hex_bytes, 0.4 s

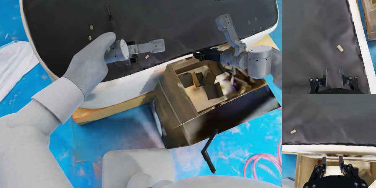R 351 579 420, -29 75 59, 88 -3 47, 28. L 91 652 441, 39 74 54, 29 46 -84, 28. Camera 1486, 16 92 35, 99 -17 0

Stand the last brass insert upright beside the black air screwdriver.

8068027FF80080080097A8B385D8ED9009DA56399B
